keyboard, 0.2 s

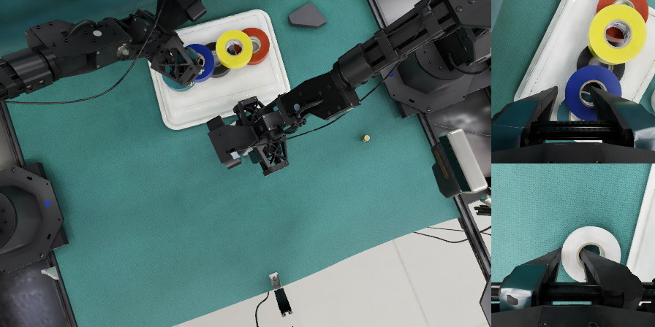R 2 702 99, -34 93 -16, -42 0 91, 24. L -118 637 285, 35 88 32, 67 0 -74, 44. Camera 719, 0 100 9, 100 0 0

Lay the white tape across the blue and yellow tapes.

R> d1 r23 x24 L> a1 r23 s1 i1 l1
